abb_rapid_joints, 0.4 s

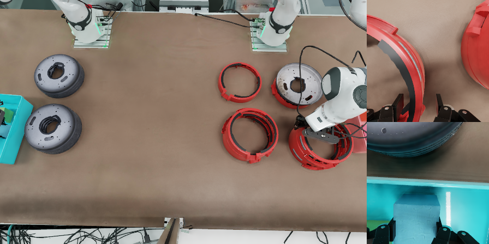R joints -17 38 -10 -100 7 137 -116, 594 -823 54, -3 -2 -100, 100 -7 -3, 54. L joints 19 21 -15 -119 7 138 15, 584 558 117, -1 -1 -100, -30 -95 2, 52. Camera 881 24 1056, -33 0 -95, -1 100 0
T_ROB_R: MoveAbsJ [-17.4,38.0,-10.0,-99.5,7.1,136.9,-116.5], vmax, fine, tool0;
T_ROB_R: g_MoveTo 54.0;
T_ROB_L: MoveAbsJ [19.0,21.1,-15.2,-118.9,7.0,137.7,15.4], vmax, fine, tool0;
T_ROB_L: g_MoveTo 52.3;

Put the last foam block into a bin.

T_ROB_R: MoveAbsJ [-18.8,38.9,-8.5,-98.4,8.7,137.3,-117.6], vmax, fine, tool0;
T_ROB_R: g_MoveTo 76.3;
T_ROB_L: MoveAbsJ [18.1,22.4,-14.4,-117.7,8.6,138.3,14.4], vmax, fine, tool0;
T_ROB_L: g_MoveTo 10.6;
